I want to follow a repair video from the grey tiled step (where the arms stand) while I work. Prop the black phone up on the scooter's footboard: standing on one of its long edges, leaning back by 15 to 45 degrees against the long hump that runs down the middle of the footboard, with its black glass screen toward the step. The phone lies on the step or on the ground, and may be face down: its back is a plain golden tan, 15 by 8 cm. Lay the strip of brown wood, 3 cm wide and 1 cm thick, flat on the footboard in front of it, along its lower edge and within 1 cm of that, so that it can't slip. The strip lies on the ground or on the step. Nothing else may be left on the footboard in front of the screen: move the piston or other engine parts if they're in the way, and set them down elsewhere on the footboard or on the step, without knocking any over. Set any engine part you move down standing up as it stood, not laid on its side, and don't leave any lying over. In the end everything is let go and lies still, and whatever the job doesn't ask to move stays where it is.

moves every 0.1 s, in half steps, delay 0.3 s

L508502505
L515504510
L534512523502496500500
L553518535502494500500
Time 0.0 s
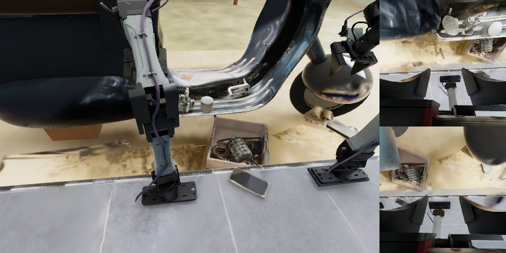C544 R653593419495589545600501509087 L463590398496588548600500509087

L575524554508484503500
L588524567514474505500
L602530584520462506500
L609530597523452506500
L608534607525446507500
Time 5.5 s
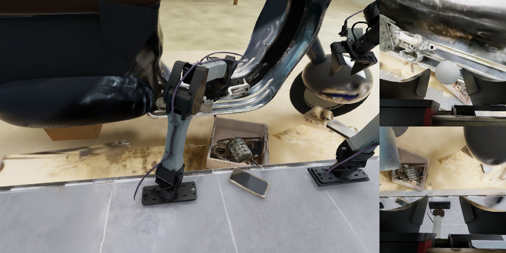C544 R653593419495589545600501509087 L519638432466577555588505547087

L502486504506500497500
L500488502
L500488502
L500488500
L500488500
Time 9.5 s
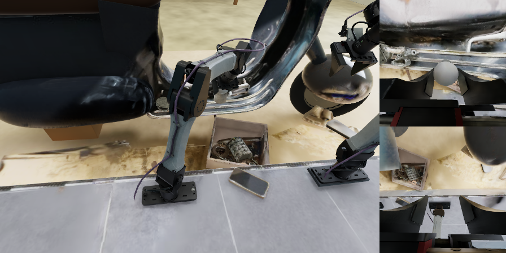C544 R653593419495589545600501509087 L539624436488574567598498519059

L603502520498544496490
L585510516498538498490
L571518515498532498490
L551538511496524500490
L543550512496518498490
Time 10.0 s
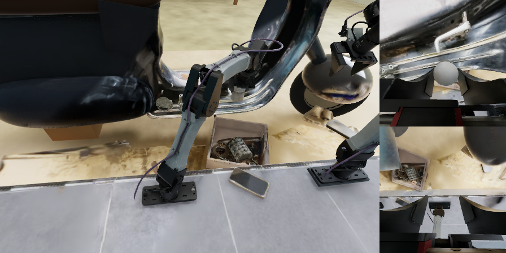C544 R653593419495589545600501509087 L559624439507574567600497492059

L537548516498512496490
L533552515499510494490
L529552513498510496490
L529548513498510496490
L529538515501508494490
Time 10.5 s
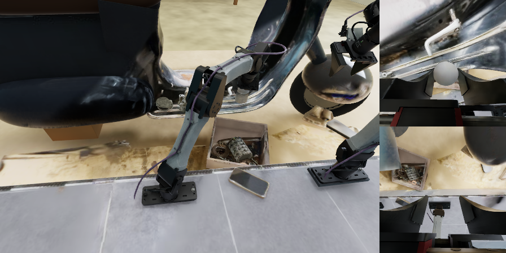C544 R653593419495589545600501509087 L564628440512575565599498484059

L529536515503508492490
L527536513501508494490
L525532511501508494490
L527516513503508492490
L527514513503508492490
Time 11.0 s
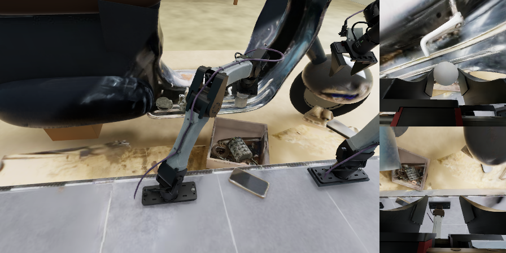C544 R653593419495589545600501509087 L564634440511575565599499484059

L525510511501508494490
L525506511501508494490
L523506510501508494490
L525506509501508494490
L525506509501508494490
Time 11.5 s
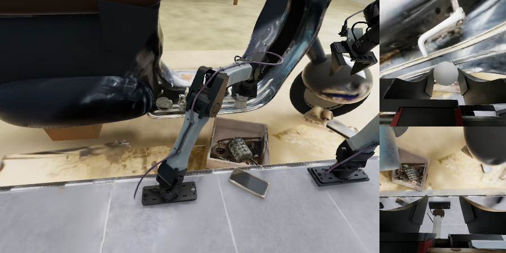C544 R653593419495589545600501509087 L564637440512575565599499484059

L525506509501508494490
L523506508501508494490
L523506510501508494490
L521506510501508494490
L521506508500506496490
L519506510500506496490
L519508510500506496490
L519506510500506496490
L519506510500506496490
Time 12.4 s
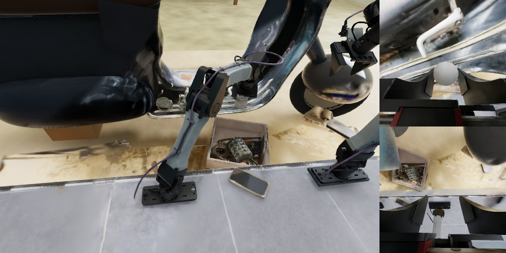C544 R653593419495589545600501509087 L565636440513575565598498483059

L519506510500504496490
L519506510500504496490
L519506510500504496490
L519506510500504496490
L519506510500504496490
L517506508500504496490
L514506505
L508506503
L508506501
L508506501500504498528
L508506503500502498528
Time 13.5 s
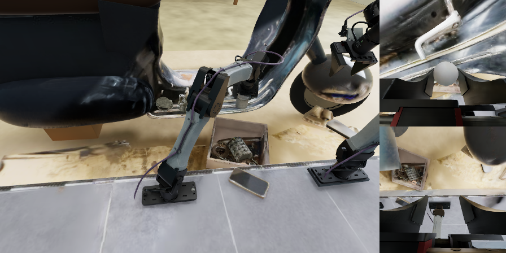C544 R653593419495589545600501509087 L566636441514575565598497482059

L506504501500502498525
L498506496
L497498490
L493490485
L491466473
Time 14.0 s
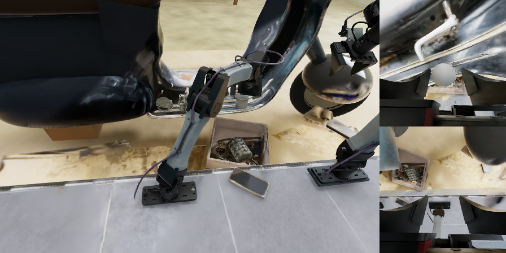C544 R653593419495589545600501509087 L567636442516573566598496481086

L486440460
L476410441496504502500
L463386426496504502500
L437384405496514504500
L416394391495526506500
L392432373491550513500
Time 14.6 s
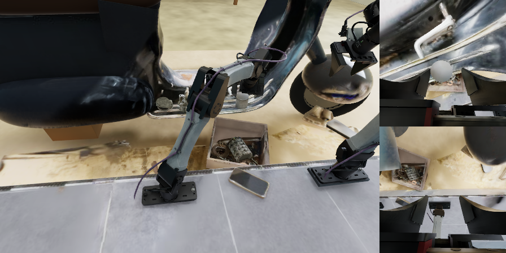C544 R653593419495589545600501509087 L568631439516574565598496480086

L381472364488572523500
L398510355485588527500
L414528353487596527500
L449544346487600527500
L471554340488600525500
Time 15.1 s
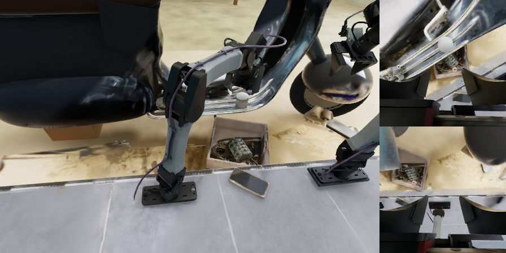C544 R653593419495589545600501509087 L557613421529573562592497460086

L490562340488600525500
L504570336486600525500
L510572338486598525500
L509572344486596525500
L509572346486594523500
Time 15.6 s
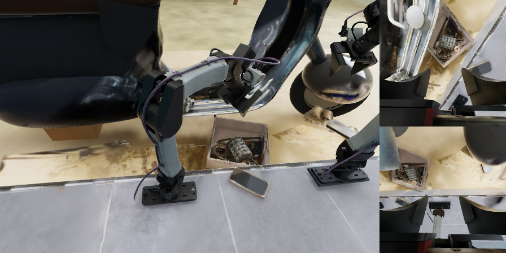C544 R653593419495589545600501509087 L549620394547581534550507414086

L507572350486594523500
L507580352486590525500
L504588354485586529500
L497608371485570529500
L489616388486554525500
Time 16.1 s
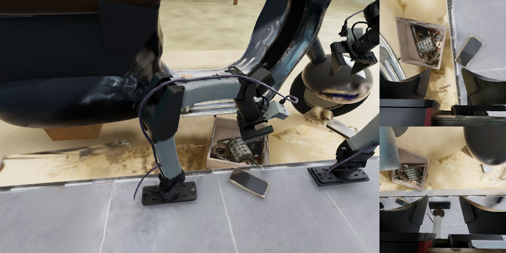C544 R653593419495589545600501509087 L558631368549587503491508401086

L481612426488532519500
L485604452491518511500
L487588473493508505500
L486576481494504503500
L485556485494502503500
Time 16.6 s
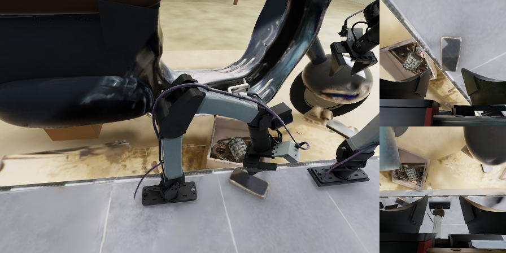C544 R653593419495589545600501509087 L562649347535592482453501412086

L483544486493502505500
L479532486491502507500
L474526483491502509500
L468524483491502511500
L466524483491502511500
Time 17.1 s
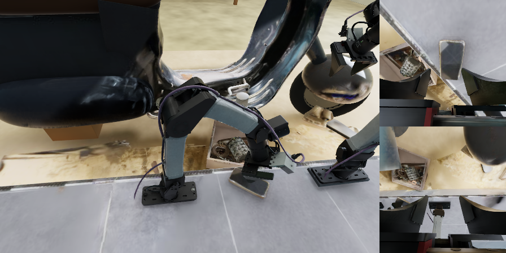C544 R653593419495589545600501509087 L564658346536591482452502413086

L464524480491502513500
L462524480491502513500
L462524480491502513500
L462524480491502513500
L462524480491502513500
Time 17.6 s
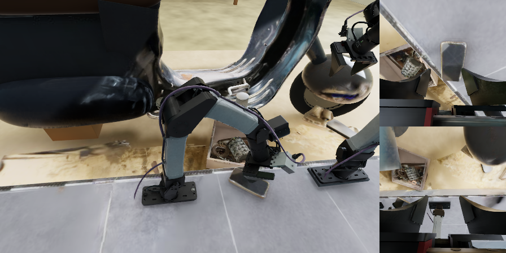C544 R653593419495589545600501509087 L565659347538591483452503413086

L462522480491502513500
L462522480491502513500
L468518483491502511500
L473514485493502509500
L473514485493502509500
L473514485493502509500
L473514487493502509500
L473514485493502509500
L473514487493500509500
L473514487493500509500
L473512487493502509500
L473512485493502509500
L473512487493502509500
L473512487493500509500
L473512487493500509500
L473512487493500509500
L475520486493502509500
L477526486493502509500
L483534486493502509500
L491538487495502506500
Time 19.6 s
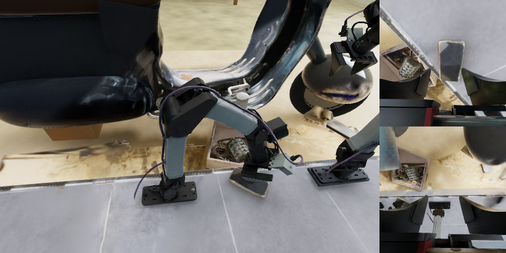C544 R653593419495589545600501509087 L563660346536591481451501413086

L493534487495502506500
L493526487
L495516489
L493512491
L491510491
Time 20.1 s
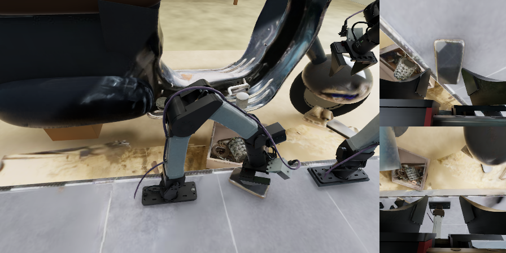C544 R653593419495589545600501509087 L562665345533592480451499413086

L487510491
L487510491495500506500
L487510491496500504500
L487510491496500504500
L487510491495500506500
L487508491495500506500
L487508491495500506500
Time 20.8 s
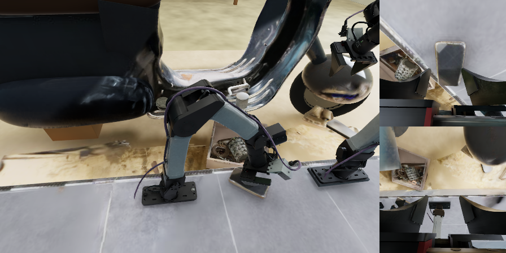C544 R653593419495589545600501509087 L563666345534592480450500413086

L487508491495500506500
L487508491495500506500
L487508491495500506500
L487508491495500506500
L489506493
L490504495
L490504495
L490502497
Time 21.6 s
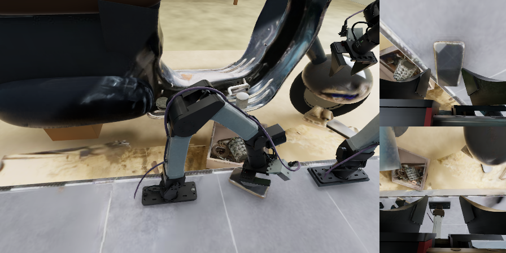C544 R653593419495589545600501509087 L563666344534592479450498413086

L490502497
L490502497
L490502497
L490502497
L490504497
L492502497
L494502497
L496500500
L496500500
L492500497
L490500497500496502500
L490500497
L494498499
L500492500
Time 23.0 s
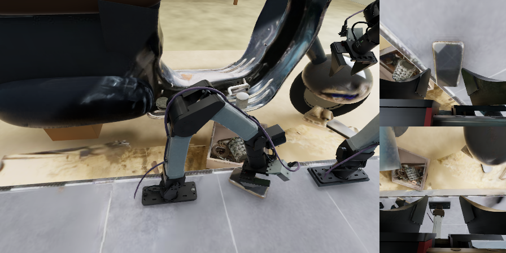C544 R653593419495589545600501509087 L562667344533592478450498414086

L500492500
L502492502
L502492502
L502492502
L502492502
L502492502
L502492502
L502492502
L502492502
L502492502
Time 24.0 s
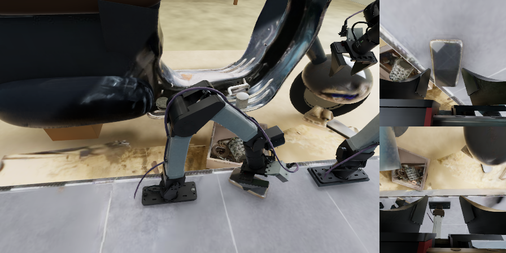C544 R653593419495589545600501509087 L561668343532592478451496413086

L502492502
L502494502
L500496502
hold
hold
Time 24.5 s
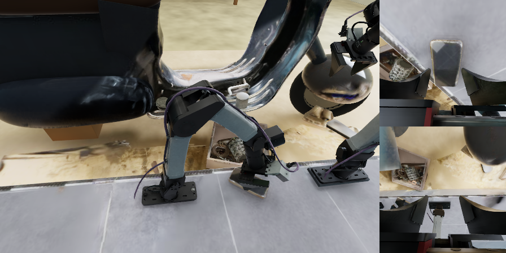C544 R653593419495589545600501509087 L561667343533592478451496413086

hold
L500504502
L500510502
L500514504
L498520504
L500524504
L502524504
L507520507
L509518507
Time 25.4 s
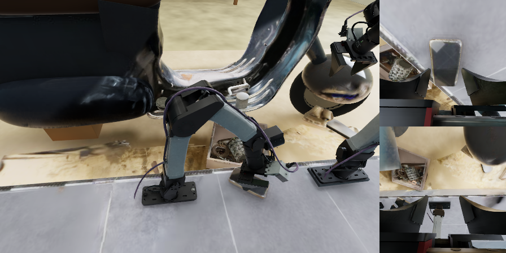C544 R653593419495589545600501509087 L560668343532592478451496413086

L509516507
L507518507
L508518505
L508518505
L506518505
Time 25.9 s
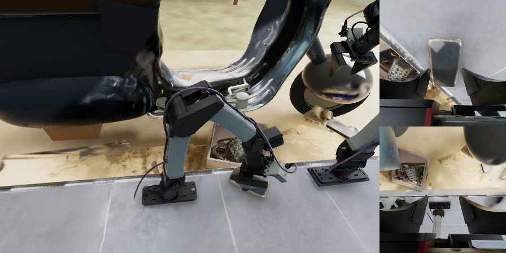C544 R653593419495589545600501509087 L560668343532592478451496413086

L506518505
L506518505
L506516505
L506516505
L506516505
L506516505
L506516505
L506516505
L504514504
L502510504
L500506504
L500506502
L500506502
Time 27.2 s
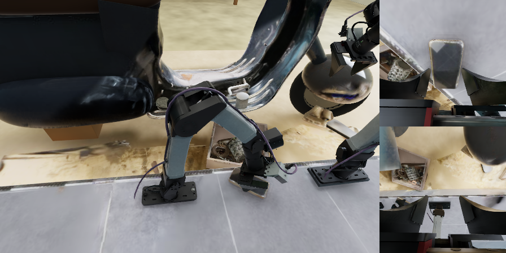C544 R653593419495589545600501509087 L561670343533592478451496413086

L500504502
L500504502
L500504502
L500504502
L500504502
L500504502502500500460
L500504502502500500460
L500504502502500500460
L500504502500500500460
